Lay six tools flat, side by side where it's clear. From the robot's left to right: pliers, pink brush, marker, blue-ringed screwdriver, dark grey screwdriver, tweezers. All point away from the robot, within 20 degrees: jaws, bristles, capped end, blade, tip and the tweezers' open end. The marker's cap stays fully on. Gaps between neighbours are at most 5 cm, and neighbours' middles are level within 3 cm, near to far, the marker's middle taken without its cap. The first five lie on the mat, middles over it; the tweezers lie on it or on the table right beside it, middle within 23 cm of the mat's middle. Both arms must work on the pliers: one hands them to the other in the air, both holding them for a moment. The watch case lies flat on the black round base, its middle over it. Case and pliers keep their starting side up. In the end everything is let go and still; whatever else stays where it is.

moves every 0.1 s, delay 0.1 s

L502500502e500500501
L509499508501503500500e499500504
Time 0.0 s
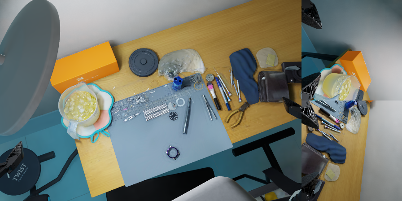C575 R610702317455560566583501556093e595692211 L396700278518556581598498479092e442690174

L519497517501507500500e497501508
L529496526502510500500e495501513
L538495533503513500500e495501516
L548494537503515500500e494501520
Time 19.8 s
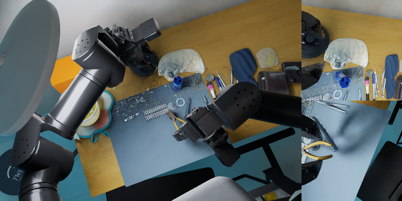C575 R529726287488599513426500433044e612652271 L506719344551585514522502403053e444653256

L533492460504532501500e495496501
L526496452503535502500e495495501
L518499447502536504500e496495501
L508502446501534505500e496495501
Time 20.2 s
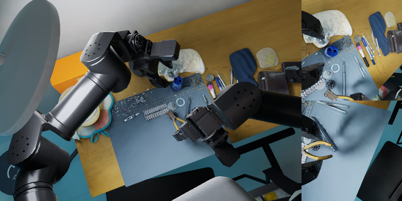C575 R529726287488599513426500433044e612652271 L518716326552585492475506403053e442652257

L502504447500532506500e496495501
L495505453499529506500e496495501
L492505461500524505500e497496501
L490504472500518504500e496497500
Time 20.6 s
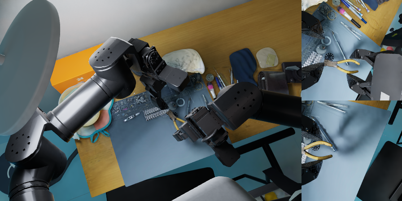C575 R529726287488599513426500433044e612652271 L519718306538588471436502423053e441650257

L492503483500511503500e498498500
L496501495500504501500e499499500
hold
hold
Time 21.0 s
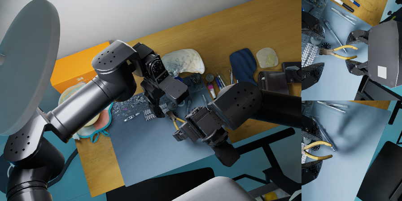C575 R529726287488599513426500433044e612652271 L517719299531589466427500432053e441650257

hold
hold
L501505498500501501484
L502511496500501501484
L504513494500501500487
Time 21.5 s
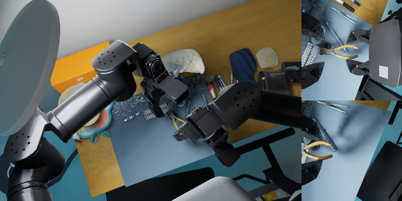C575 R529726287488599513426500433044e612652271 L517719299531589466426500433047e441650257

L503510495500501500494
L502508496
L503507497e500496502
L503507497e500496502
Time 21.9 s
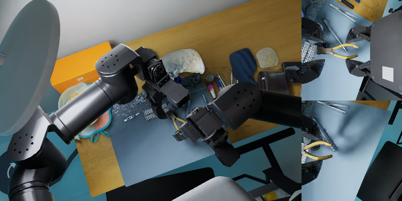C575 R529726287488599513426500433044e612652271 L518723298530589466426500433037e441651257

L500506499
L502505499
L503505498
L503506497
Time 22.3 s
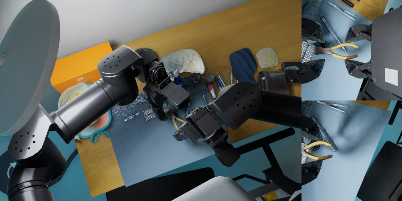C575 R529726287488599513426500433044e612652271 L519725297530589466425500433037e442650257

L502504498500501500463
L501502499500501500463
L501501500500500500472
L500501499500500500482
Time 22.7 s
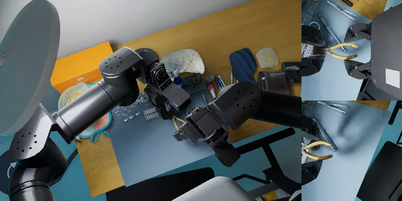C575 R529727287489599513426500433044e612652271 L519726297530589466425500434018e442651257

L500501499500500500482
L500501499500500500482
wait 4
R499500500500500500519
R499500500500500500519
R500500500500500500517
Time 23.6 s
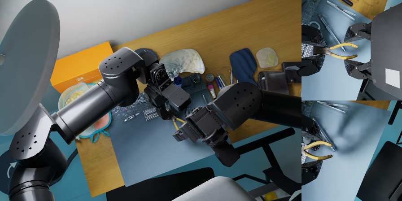C575 R529727287489599513426500433049e612652271 L519726296530589466425500434018e442651257

R501500500500500500508
hold
hold
hold
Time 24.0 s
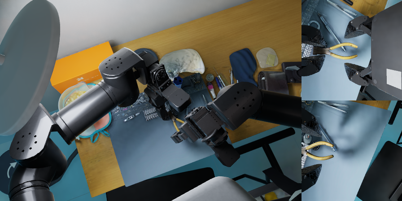C575 R529726287488599513426500433062e612652271 L519726296530589466425500434018e442651257

hold
R501495499
R501489498
R501489500
R501488500
R502486499
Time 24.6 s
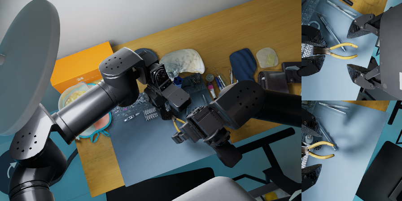C575 R529723286488599512426500432062e613651271 L519726296530589466425500434018e442651257

R501488500
R501489501
R502487500
R501489500
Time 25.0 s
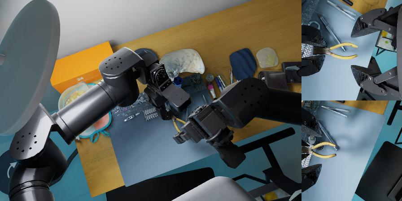C575 R530718285488599512426500432062e614649272 L519726296530589466425500434018e442651257

R500495501
hold
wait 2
L496501497501503500490e497499500
L486504488501510500490e491496499
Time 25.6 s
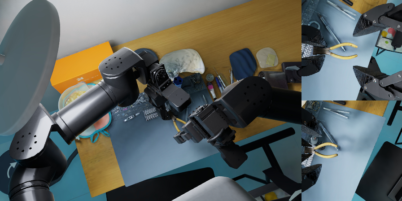C575 R530716285488599513426500432062e614648272 L519726296530589466425500434018e441651257

L471507476501518501490e484492498
L459510467501523502490e478489496
L454509463500524501490e477487495
L458507466498520501490e480489495
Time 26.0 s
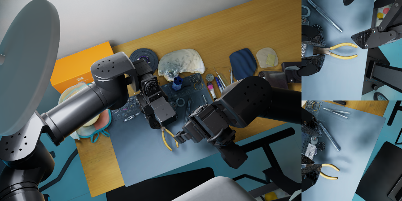C575 R530716285488599513426500432062e614648272 L508728286521590461410502456018e436648256

L470505478498513501490e487493497
L486502490499506501490e495497499
L496501497
L499501499
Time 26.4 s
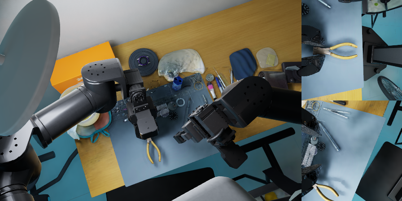C575 R530716285488599513426500432062e614648272 L499729279514589457404501471018e431645255

L499501499
L498501499
L498501499
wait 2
L496508496
L493516493
L495520493
L498519496
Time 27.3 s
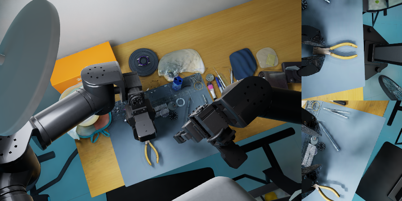C575 R530716285488599513426500432062e614648272 L497732278513589457404500471018e430646254

L500514499
L501511499
L501507500
L501505499
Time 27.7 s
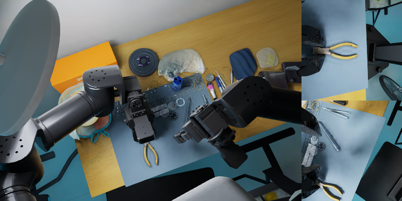C575 R530716285488599513426500432062e614648272 L497738277513589457404500471018e432649254

L501502499500500500514
L501502499500500500514
L501501499500500500513
L502501499500500499506
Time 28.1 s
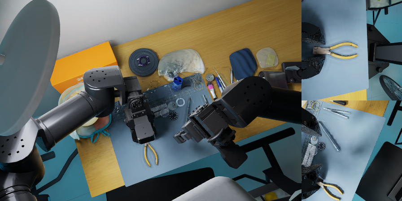C575 R530716285488599513426500432062e614648272 L497739277513589457404500471028e432649254

L502497500
L501494500
L500488500
L499483501
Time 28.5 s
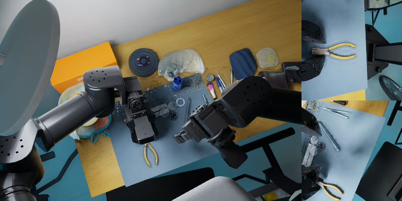C575 R530716285488599513426500432062e614648272 L497737276513589456404500472031e431648253

L495479498
L491478495
L493486497
L498495500
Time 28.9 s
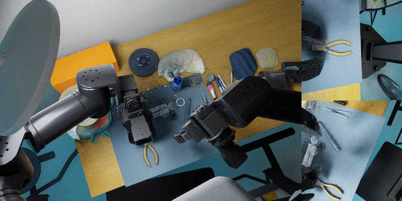C575 R530716285488599513426500432062e614648272 L495730275513589457404500471031e427645252

hold
hold
L491499498500498501500e492495497
L469499489501496502500e473482488
L446499476501493503500e454469475
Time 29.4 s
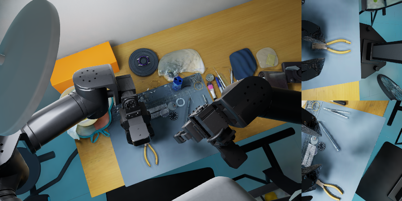C575 R530716285488599513426500432062e614648272 L492729274514589457405500470031e423643250

L438496463500490502500e446463463
L451494458499489499500e452467459
L471494466498492498500e469478468
L488497483499497499500e487491485
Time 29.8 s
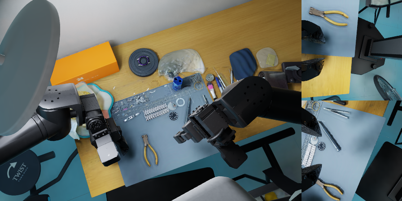C575 R530716285488599513426500432062e614648272 L473728261519589459409500458031e406631238

L497499496
hold
hold
hold
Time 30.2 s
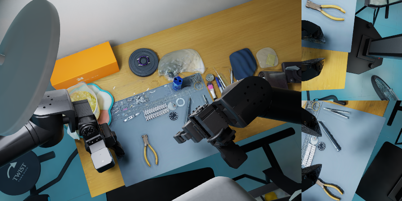C575 R530716285488599513426500432062e614648272 L471727258520589459410500456031e403629235

R502503501499501500500e501498501
R506511506496503498500e500491504
R515521515493506496500e498482509
R525527526491510494500e498474512
R536528538492515493500e498468513
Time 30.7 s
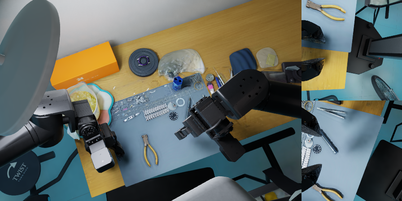C575 R531721287490599507424497435062e614645274 L471727258520589459410500456031e403629235

R546524549494518494500e499464511
R552516556497519495500e500464508
R554507557500519495500e501467505
R548501549502516497500e502473503
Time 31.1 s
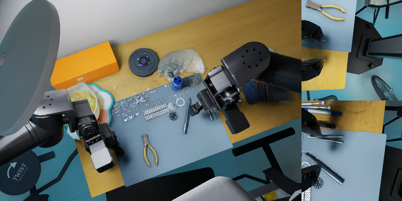C575 R549731307498600498409497458062e613631279 L471727258520589459410500456031e403629235

R532498533502510498500e502483501
R516498514501504499500e501493500
R503500502
hold
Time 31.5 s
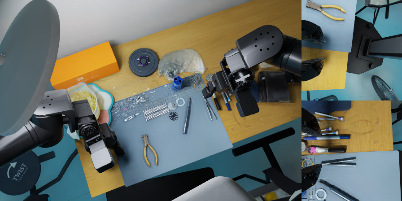C575 R559730318500600500405500469062e613624279 L471727258520589459410500456031e403629235

hold
hold
R501506499500501500463
R501512499500501500463
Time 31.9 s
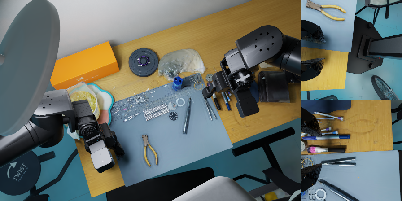C575 R559730318500600500405500469058e613625279 L471727258520589459410500456031e403629235

R501517498500501499470
R501514498500501499487
R500513498
R500513499499501500500
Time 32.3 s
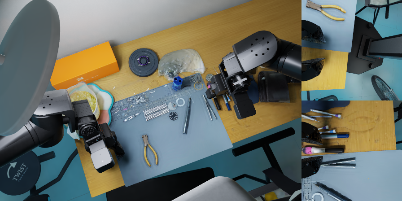C575 R560735318500600501404500471025e612627280 L471727258520589459410500456031e403629235

R500511498
R500508499
R500505499
R500503499
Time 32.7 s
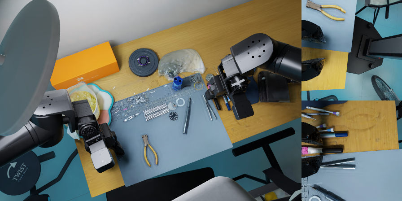C575 R560739318500600500404500471025e611628280 L471727258520589459410500456031e403629235

R500502499500500500476
R500501499500500500476
R500501499500500500483
R500501499500500500489
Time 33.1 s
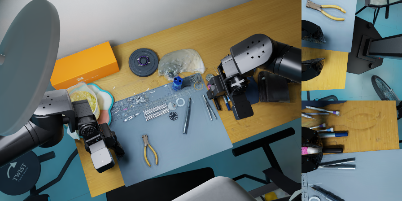C575 R560739318500600500404500471012e611628280 L471727258520589459410500456031e403629235

R500501499500500500489
R500501499500500500489
R500497499
R500494499
R499490498
R499487498
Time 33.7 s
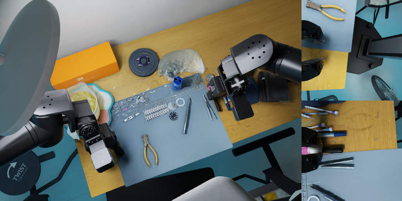C575 R560738317501600500404500471012e612628280 L471727258520589459410500456031e403629235

R497487495
R496488493
R497490493
R497490493
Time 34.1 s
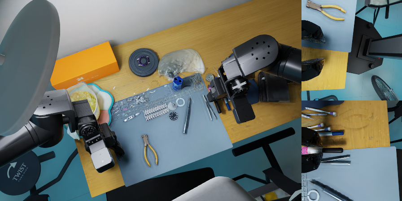C575 R559734314501600500404500471012e614626278 L471727258520589459410500456031e403629235

R497490492
R495489490
R496489491
R497493496
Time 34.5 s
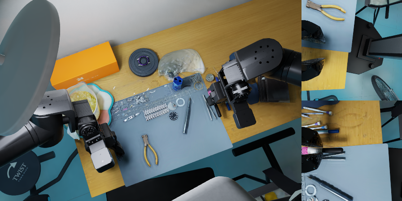C575 R558731310501600500404501471012e617625277 L471727258520589459410500456031e403629235

R499496501
R500498502
R500498502
R500498502
R500498502
R500498502
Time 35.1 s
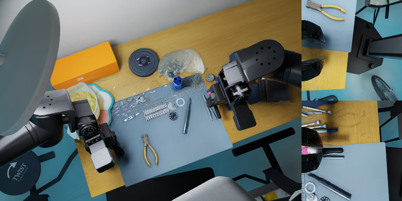C575 R557730309500600500404500471011e618625277 L471727258520589459410500456031e403629235

hold
hold
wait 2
R494501498e498502501
R477504493501499500490e492506505
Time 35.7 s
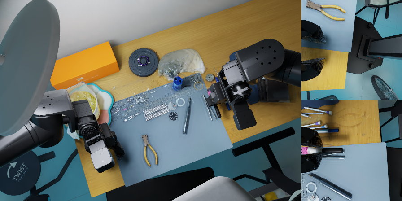C575 R557730310500600500404500471011e618625277 L471727258520589459410500456031e403629235

R455507481502498500490e482513510
R438508466502497500490e475519512
R430506451e470524512
R429502440e467527511
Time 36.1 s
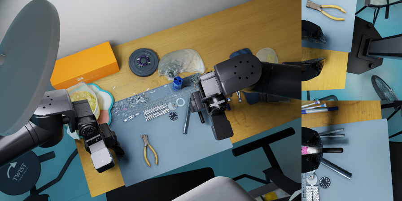C575 R540732303502600505404503471011e610630280 L471727258520589459410500456031e403629235

R436498434497499502490e467527508
R448494434496500502490e471525504
R463492444496500501490e476521502
R477494462497499501490e484514500
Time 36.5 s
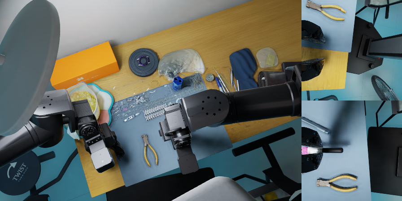C575 R517730279501600502404501472011e599639283 L471727258520589459410500456031e403629235

R490498483e493507500
R498500495
hold
hold
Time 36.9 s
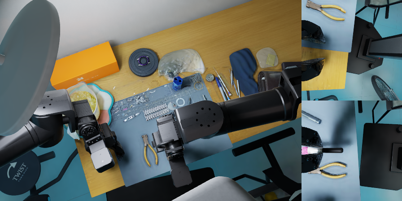C575 R513729273500600501404500472011e595643283 L471727258520589459410500456031e403629235

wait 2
R497506497
R495511496
R494514494
R497510496
R498510497
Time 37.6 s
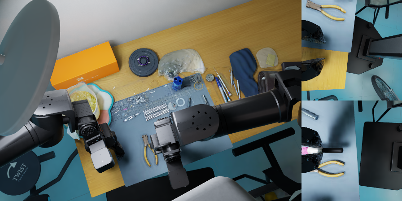C575 R512732272500600501404500471011e594644283 L471727258520589459410500456031e403629235

R498513499
R499511498
R500509499
R499508499
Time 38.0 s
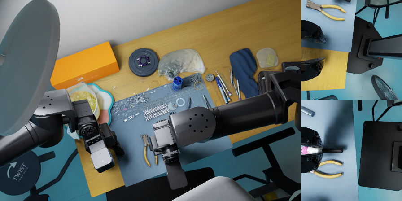C575 R511736271500600501404500472011e592646282 L471727258520589459410500456031e403629235

R500507499
R500505498
R500503499499500500514
R499502499499500500511
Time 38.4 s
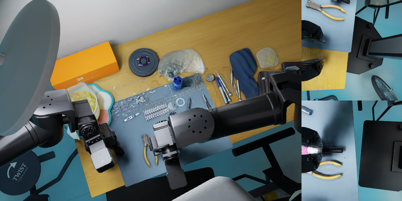C575 R511738271500600501404500472012e592647282 L471727258520589459410500456031e403629235

R499501500500500500510
hold
R499496499
R500493499
